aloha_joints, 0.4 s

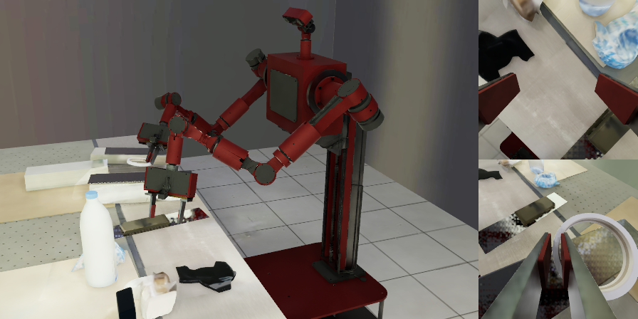R joints 142 -92 -98 -82 32 90 -31, 640 -88 161, 52 55 -65, 76 -64 8, 11. L joints -140 -94 124 -73 -4 112 -74, 699 349 130, 24 24 -94, 71 -70 0, 92. Torso joints 565. Base. Head 0 45. Camera 1075 1845 875, -36 -87 -34, -92 38 0
[-2.438, -1.638, 2.162, -1.272, -0.071, 1.955, -1.294, 1.00, 2.474, -1.609, -1.708, -1.424, 0.564, 1.565, -0.536, 0.11, 0.565, 0.000, 0.000, 0.000, 0.000, 0.784]

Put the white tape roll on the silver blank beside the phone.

[-2.438, -1.638, 2.162, -1.272, -0.071, 1.955, -1.294, 1.00, 2.584, -1.669, -2.095, -1.201, 0.815, 1.386, -0.495, 0.00, 0.565, 0.000, 0.000, 0.000, 0.000, 0.783]
